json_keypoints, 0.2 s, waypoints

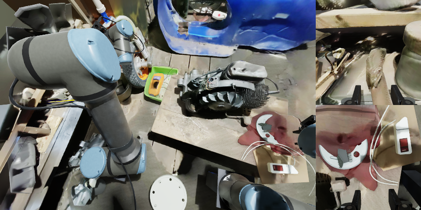R 257 -473 254, 1 1 -100, -100 -2 -1, 42. L 597 579 282, 2 89 -46, 100 -2 0, 46. Camera 76 -5 850, 35 18 -92, 21 -97 -11
{"right": {"points": [255.5, -474.5, 374.0, 288.2, -472.6, 254.4, 226.1, -474.1, 253.6]}, "left": {"points": [594.5, 472.5, 337.9, 630.1, 578.1, 282.4, 564.1, 579.6, 282.1]}}

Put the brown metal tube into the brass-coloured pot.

{"right": {"points": [255.5, -474.3, 373.7, 287.7, -472.4, 254.0, 226.1, -474.1, 253.3]}, "left": {"points": [594.8, 475.6, 335.0, 630.6, 581.1, 279.4, 564.5, 582.6, 279.1]}}
